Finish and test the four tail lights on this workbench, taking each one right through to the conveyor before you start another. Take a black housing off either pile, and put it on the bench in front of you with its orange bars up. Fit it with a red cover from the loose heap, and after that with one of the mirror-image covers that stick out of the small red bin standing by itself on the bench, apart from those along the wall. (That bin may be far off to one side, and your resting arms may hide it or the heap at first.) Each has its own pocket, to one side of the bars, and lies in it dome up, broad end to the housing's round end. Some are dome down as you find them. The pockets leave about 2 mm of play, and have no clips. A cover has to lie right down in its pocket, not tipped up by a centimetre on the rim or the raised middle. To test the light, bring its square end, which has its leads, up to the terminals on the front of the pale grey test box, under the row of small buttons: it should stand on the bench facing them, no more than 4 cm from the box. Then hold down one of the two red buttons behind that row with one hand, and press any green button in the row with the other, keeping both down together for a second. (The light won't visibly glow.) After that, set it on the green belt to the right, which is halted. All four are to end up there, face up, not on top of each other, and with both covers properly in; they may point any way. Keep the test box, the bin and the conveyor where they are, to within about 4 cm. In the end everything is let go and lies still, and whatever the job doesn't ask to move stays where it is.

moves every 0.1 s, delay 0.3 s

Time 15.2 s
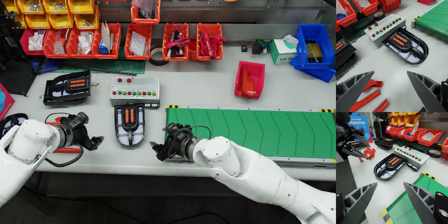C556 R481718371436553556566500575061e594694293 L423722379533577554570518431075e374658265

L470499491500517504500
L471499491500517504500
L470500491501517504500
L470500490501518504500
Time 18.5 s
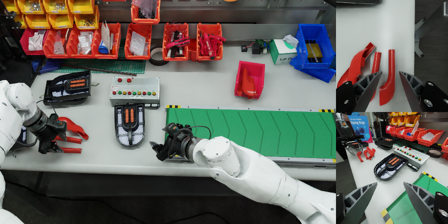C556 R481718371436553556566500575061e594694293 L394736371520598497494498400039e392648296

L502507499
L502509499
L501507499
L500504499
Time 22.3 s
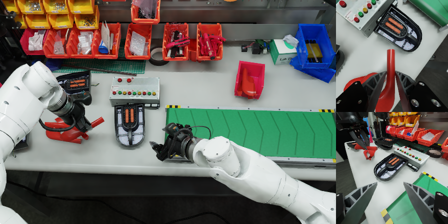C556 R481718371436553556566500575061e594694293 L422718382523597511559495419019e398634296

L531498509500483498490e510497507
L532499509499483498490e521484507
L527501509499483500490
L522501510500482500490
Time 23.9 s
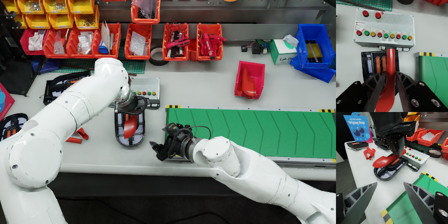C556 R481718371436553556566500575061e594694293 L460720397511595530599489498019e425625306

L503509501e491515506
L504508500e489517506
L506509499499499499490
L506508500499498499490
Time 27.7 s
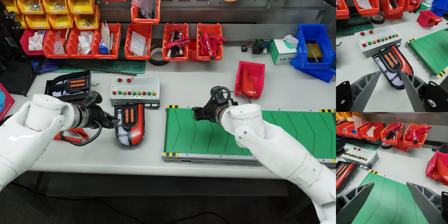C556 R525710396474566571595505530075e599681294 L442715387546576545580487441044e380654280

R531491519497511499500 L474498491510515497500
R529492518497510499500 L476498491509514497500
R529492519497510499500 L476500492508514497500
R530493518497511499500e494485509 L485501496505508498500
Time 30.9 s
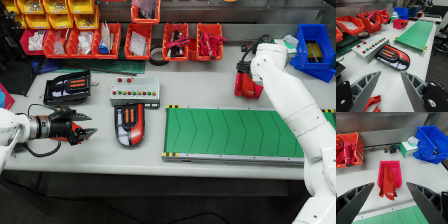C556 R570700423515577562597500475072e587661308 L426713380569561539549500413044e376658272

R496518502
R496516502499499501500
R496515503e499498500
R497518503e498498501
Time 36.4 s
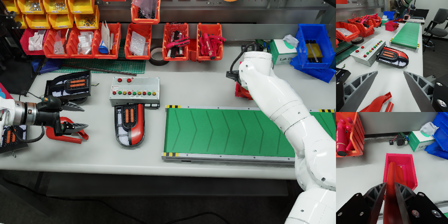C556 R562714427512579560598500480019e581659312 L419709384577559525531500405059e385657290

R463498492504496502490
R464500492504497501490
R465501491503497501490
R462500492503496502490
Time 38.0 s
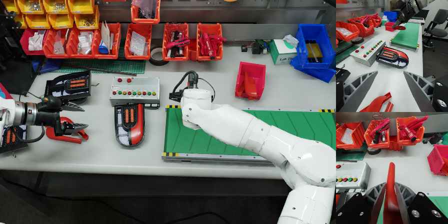C556 R508715412497569572600508496019e575663315 L419710384577559525531500405059e385656290

R462500491503496502490
R463501490503497501490
R463501490504497501490
R462501490504496501490
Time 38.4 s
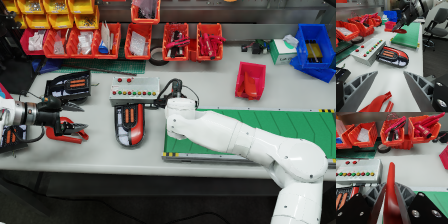C556 R494716408493566575599511500019e569666318 L419710384577559525531500405059e385656290

R463502490503497501490
R463502491503497502490
R463501491503497502490
R464502491503497501490
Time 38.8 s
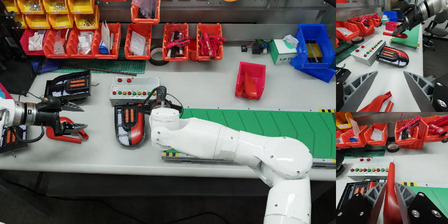C556 R480717404489562577599512504019e561667320 L419710384577559525531500405059e385655290

R463501491503497501490
R464501492503497502490
R464501492503497502490
R465502492503497501490
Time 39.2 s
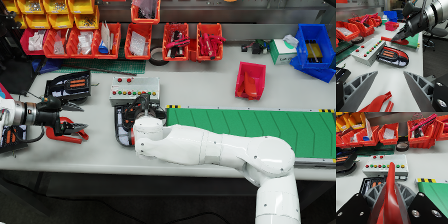C556 R466718400484559579599514509019e553669322 L419709384577559525531500405059e385655290

R477501494
R481502495502499501490
R481502497502499501490 Le503496502
R479503495 Le503495503
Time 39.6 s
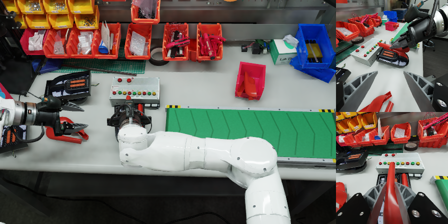C556 R453719397480556580598515513019e544671323 L419709384577559525531500405059e385655290

R485501497502499501490
R491503499
R494507499
R495506499
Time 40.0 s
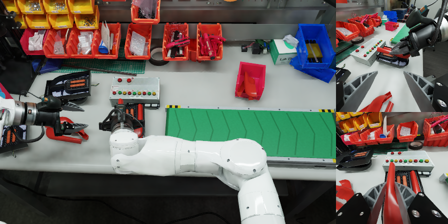C556 R446720395479555581598516515019e538672322 L419710384577559525531500405059e386654291

R495505499
R496505500
R496505500
R496505500501499501490
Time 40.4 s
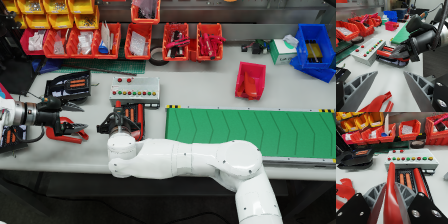C556 R444723395479554581598516515019e537673322 L419710384577559525531500405059e386654291

R497502500
hold
R499497501
R499497501
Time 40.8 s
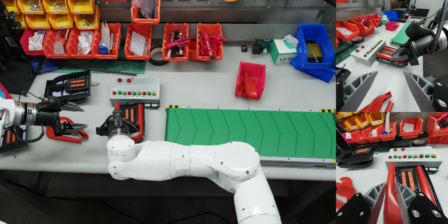C556 R443726394478554581597517516019e536675322 L419710384577559525531500405059e386654291

R499497501
R499498501
R499498500
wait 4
R502502501499499500490
R503505501497498500490
R504504502
R503505501
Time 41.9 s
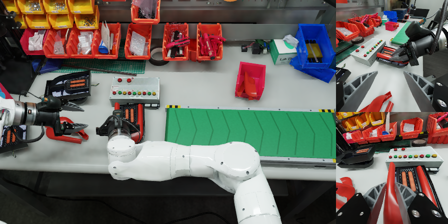C556 R443725394477553581597517516019e536675322 L419709384577559525531500405059e386654291

R501507501
R501510500
R502508501
R501505500
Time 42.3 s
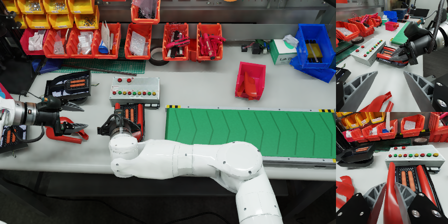C556 R443727395476555580597517518019e537675322 L419709384577559525531500405059e386654291

R501502500
R501502500
R501502500
hold
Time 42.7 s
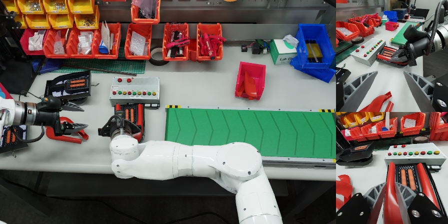C556 R443728395476555580597517517019e537676322 L419709384577559525531500405059e386654291

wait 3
R500500501500500500527
R500500501500500500527
R500500500500500500519
hold
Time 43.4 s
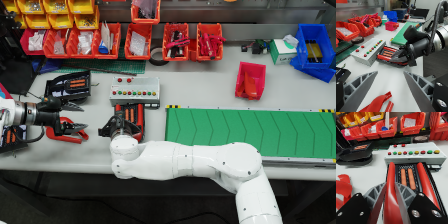C556 R444729395476555580597517517022e537676322 L419709384577559525531500405059e386654291

hold
hold
hold
R501489496
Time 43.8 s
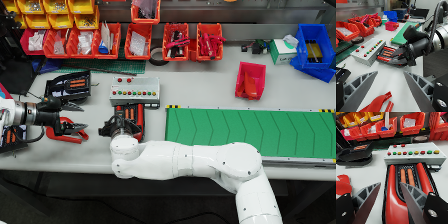C556 R444729395476555580597517517044e537676322 L419709384577559525531500405059e386654291

R502479493
R501470492
R501470492
R500480496
R499491499
hold
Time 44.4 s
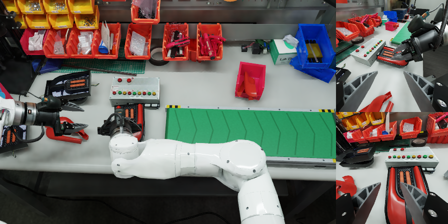C556 R445722392476556580597517517044e539673322 L419709384577559525531500405059e386654291

hold
hold
R506498504499499498460 L504500508500496500460
R512497509498497497460 L507501515500492500460
R520493516497495497470 L512502520499488500460
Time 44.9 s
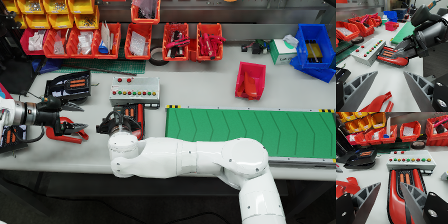C556 R445718391476555580597517517044e540671323 L419709384577559525531500405059e386654291

R525493519496495496490 L513504525499484501472
R527491520496495495500 L516503526499484501486
R527492520496494495500 L517502525498485500500
R528492521496495495500 L517502526498484500500
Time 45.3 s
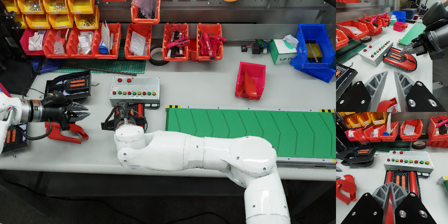C556 R450718395474560576596513523000e545669323 L421710393572559536545500411007e385653289

R529492522496495495500 L518502527499484501500
R527491521496494496500 L519502526499485501500
R528492522496495496500 L519502526499485501500
R528492521496495495500 L519503526499485501500e507505511
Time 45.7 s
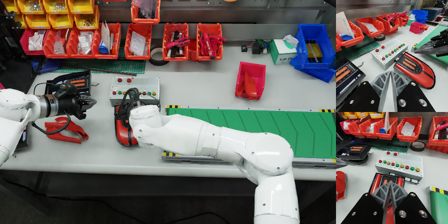C556 R459716402472567569595507531000e552664322 L426711405560561552566499425000e385651288

R527493521497495495500 L519505525498485501500e509506514
R519494515499498497500e503497499 L515503514499492499500
R516496512498499498500 L513503511499493500500
R513497509497497498500 L508504516499490500500
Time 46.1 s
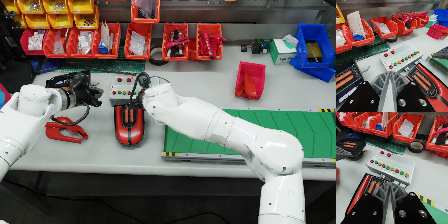C556 R469714409470573562591503540000e556660321 L431712417544563564583500444000e387651292

R515496511498497497500 L514503515499492501500
R509497508 L508503509499495501500
R504499504 L505502507500495500500
Re498489499 L504502508500495500500
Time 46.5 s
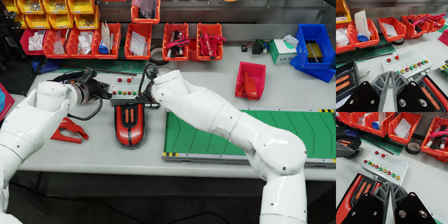C556 R475713413471576558590501544000e556659321 L435712424535563569589500455000e390652296

Re498488499 L507502507499496500500
R502498502 L505502506499496500500
L503502506499496500500
L504502506499497500500
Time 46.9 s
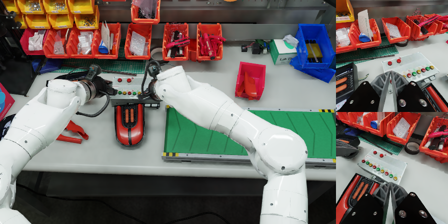C556 R477712414471577557589501545000e556657321 L437713428529563572593500462000e393652299

L504502506500497500500
Re498490499 L502502503
Re498490499 L502502501
R502499501
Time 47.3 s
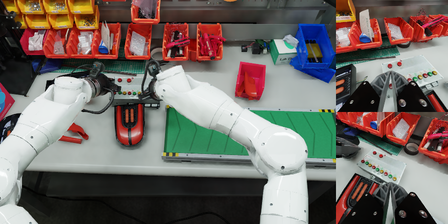C556 R477712415471577558589500545000e556655321 L438713430525564573595500467000e396652302

hold
hold
hold
hold
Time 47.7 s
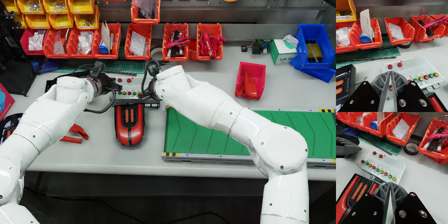C556 R477712415471576558589500545000e556653321 L438713431524564573595500468000e397653303

hold
hold
hold
hold
R497506506 L503509511
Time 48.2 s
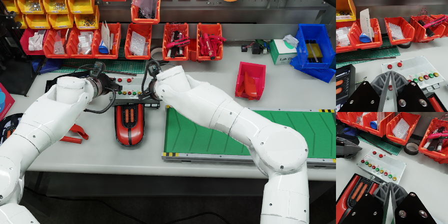C556 R477712415471577558589500545000e555653321 L439714431524564573595500468000e397653303

R494512512 L505519521
R494518514 L506526525
R495518513 L503525524
R497512509 L500517516
R496513509 L498513506
R495514511 L497511501
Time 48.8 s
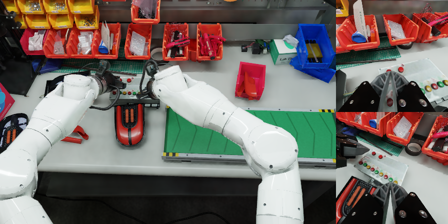C556 R475716419471576558589500545000e551655322 L441720439525563573595499468000e403656309

R497513508 L499510499
R500510504 L499511500
R501510502e497498500 L499512500
R501510500e497498500 L499514498
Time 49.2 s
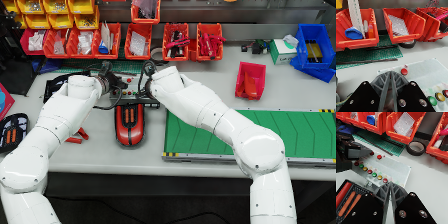C556 R473721422471576558589500545000e546658322 L441725442525564573595499468000e408659312

R502508501 L499512497
R501506501 L499511496
R500509500 L499511495
R501510499 L499511495
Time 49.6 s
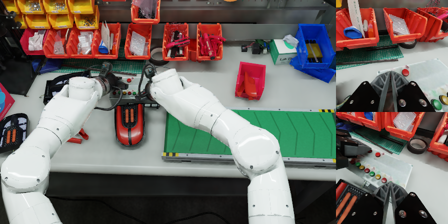C556 R473724423471576558589500545000e544658322 L441726443525562574595499469000e408661312

R501511499 L499511495
R501510498 L499511495
R502509497 L499511495
R502509497 L499511495
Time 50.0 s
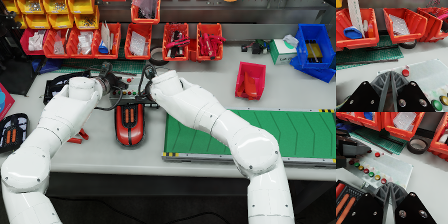C556 R472725424471576558589500545000e544659322 L441726443525562574595499469000e408661312

R502509497 L499511495
R502509497 L499511495
R502509497 L499511495
R502509497 L499511495
R502509497 L499511495
R502509497 L499511495
R502509497 L499511495
R502509497 L499511495
R502509497 L499511495
R502509497 L499511495
R502509497 L499511495
R502509497 L499511495
R502509497 L499511495
R502509497 L499511495
R502509497 L499511495
R502501497498500499540 L499503495498500502540
R502493497498500499540 L499495495498500502540
R499483491497501502540 L499485489498503501540
R500475488496503505520 L496474487500504500521
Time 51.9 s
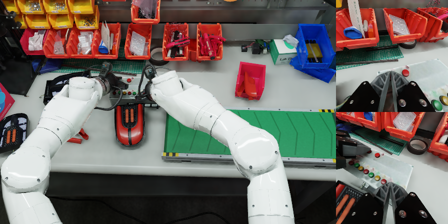C556 R472725424471576559590500545005e544659322 L441726443525562574595500469005e408660312

R499483481494505510507 L491478479500507500508
R500495474491507513500 L492488471500510500500
R500505469490508513500 L489495467500510500500
R500506470490508513500 L490496467501511500500
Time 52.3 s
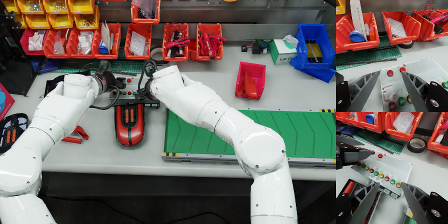C556 R472719419469577555591507542050e548656322 L441720438528564572594500465049e404657309

R499506469489507513500 L492496467501511500500
R500506470490507513500 L491497467500510500500
R499506469490507514500 L491496467500511500500e479504476
R500507468489508514500 L490496467500511500500e480506476
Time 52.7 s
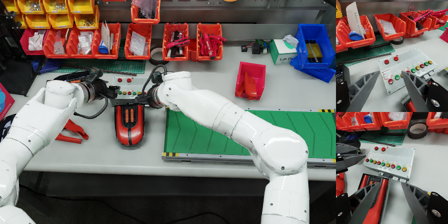C556 R472720408460578548591529528050e559658321 L437717426538563567587500451049e393654300

R501506470490508513500 L491496468500510499500
R500506471491507512500 L492497467501510499500
R500504483494503507500e514516494 L491496468501511499500
R501503494e505512498 L490497467500511500500
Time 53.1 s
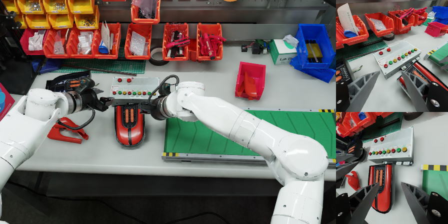C556 R471721396450576541586550512050e569662318 L434716412548563561578500438049e385655290

L490496468500510500500
R502501501 L491496468501510500500
R502501501 L494498481501506500500
R502501501 L495498483500505500500
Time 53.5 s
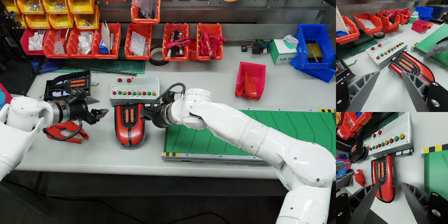C556 R471723389445574538581558505050e575666316 L431715399558562552567500426049e381656282

L496498480500507500500
L493498481500506500500
L495499488500503500500
L496499491500503500500
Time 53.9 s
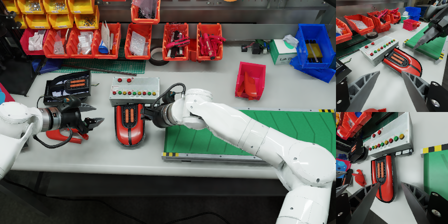C556 R471723390445574538581558505050e575667316 L429714390563562546559500419049e378656277

L498500489500504500500
L496500491
L496500492500502500500
Re500506500 L498500492
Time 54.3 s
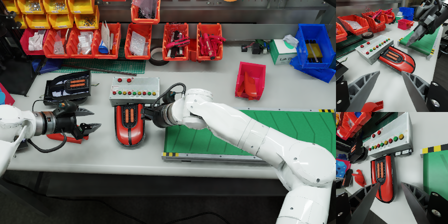C556 R471723390445574538581558505050e575667316 L428713385566562542554500416049e377657274

Re500506500 L497500493500502500500
L497500492500503500500
L498500494
L497500498
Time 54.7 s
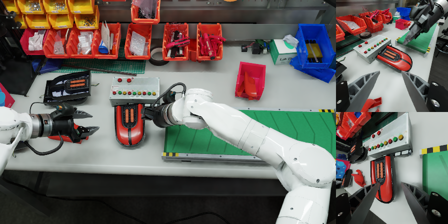C556 R472723390445574538582558505050e575668316 L427713382568561541552500414049e376657273

hold
hold
hold
hold
